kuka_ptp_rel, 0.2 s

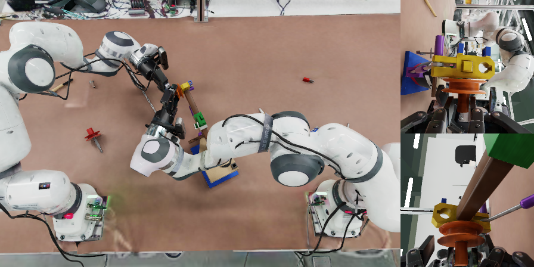R joints 66 62 23 -65 -99 74 -148, 398 115 209, 94 -33 -7, -9 -5 -100, 69. L joints 3 48 -25 -95 -51 82 46, 396 134 206, -75 -66 -3, 1 -5 100, 23. Camera -85 18 1042, 34 0 -94, -1 -100 -1

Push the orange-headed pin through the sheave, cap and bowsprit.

R: PTP_REL {A1 0.27, A2 -0.24, A3 -0.34, A4 -0.37, A5 -0.01, A6 0.15, A7 0.41}
R: GRIP(73.8)
L: PTP_REL {A1 0.10, A2 0.09, A3 -0.12, A4 -0.07, A5 0.01, A6 0.12, A7 0.04}
L: GRIP(27.5)
